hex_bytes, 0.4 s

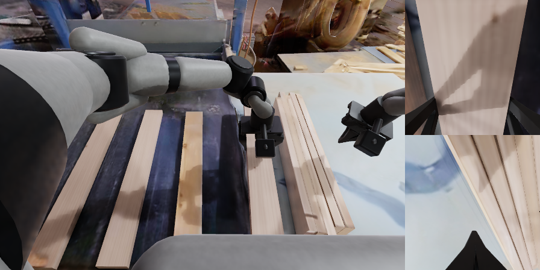R 376 390 369, -20 96 17, -83 -26 50, 0. L 164 442 388, 10 99 -2, -99 10 10, 67. Base. Camera 505, 0 71 70, 100 0 0

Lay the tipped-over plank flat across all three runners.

800800800800800800FFF7EE88A7667A57F1807B57800800800
